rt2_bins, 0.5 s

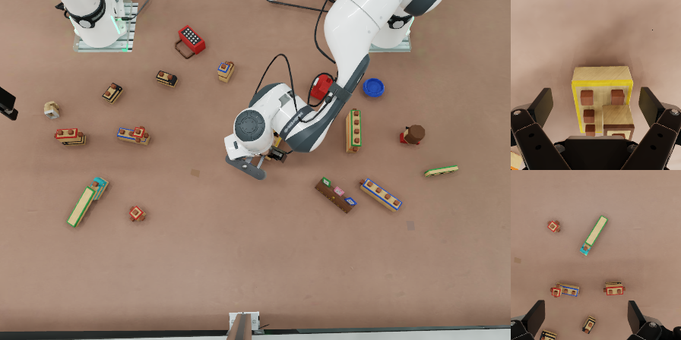R 564 -485 441, 1 2 -100, -4 -100 -3, 88. L 482 67 43, -22 14 -97, -50 -87 -1, 88. Camera 885 16 1050, -32 2 -95, 1 100 2

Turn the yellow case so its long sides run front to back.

0 128 128 128 128 128 128 0 125 129 115 128 128 128 0
